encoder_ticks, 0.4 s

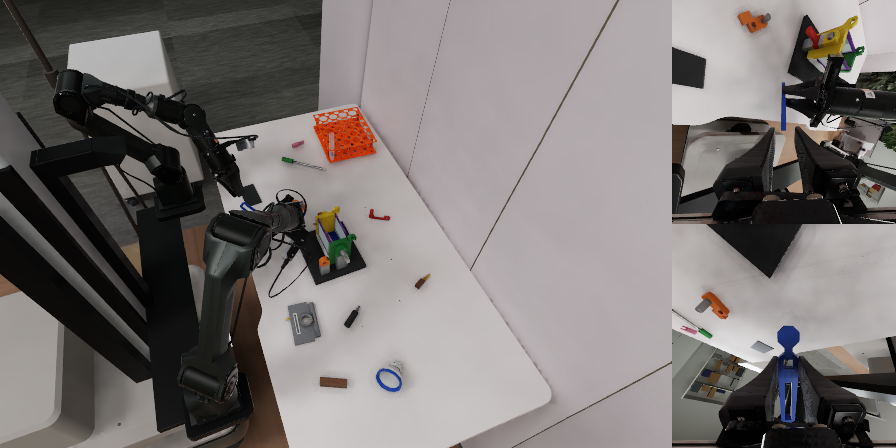R joints 47 122 -72 62 38 47, 209 113 67, -21 63 -75, -76 -58 -28, 25. L joints -4 54 -18 -46 48 2, 156 176 152, 27 -56 -79, 32 -72 62, 24. Camera 134 -627 959, 22 58 -78, 93 -36 0
2584,3438,1231,2749,2485,2581,25,2006,2661,1840,1521,2592,2070,24

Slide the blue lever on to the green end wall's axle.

2586,3439,1229,2757,2489,2581,0,2006,2661,1840,1521,2592,2070,24
